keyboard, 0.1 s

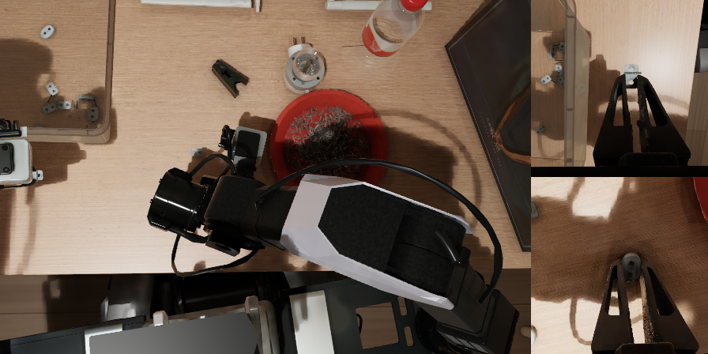R 29 832 75, 8 95 29, 98 -2 -21, 13. L -222 668 76, 50 86 4, 7 1 -100, 8. Camera 850, 8 99 11, 100 -8 0

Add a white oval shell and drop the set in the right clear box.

R> x4 L> x5
